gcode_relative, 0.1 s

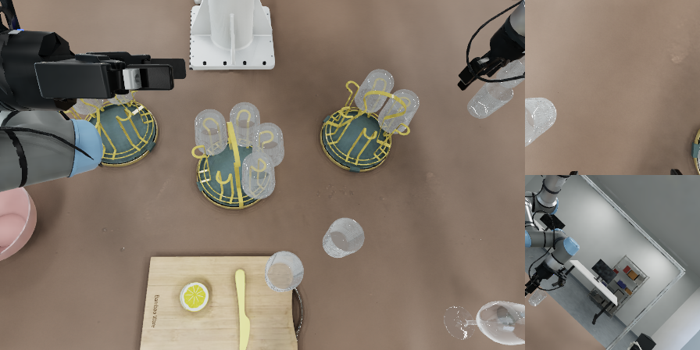R 595 -65 540, 1 100 0, 73 -1 68, 88. L 337 568 205, -6 6 -100, 40 -91 -8, 79. Camera 834 -16 815, -40 9 -91, 7 100 7

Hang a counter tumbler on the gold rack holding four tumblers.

T2 G91 G1 X-10.9 Y27.7 Z-0.4 A-0.1 B-0.4 C4.5 S79.0
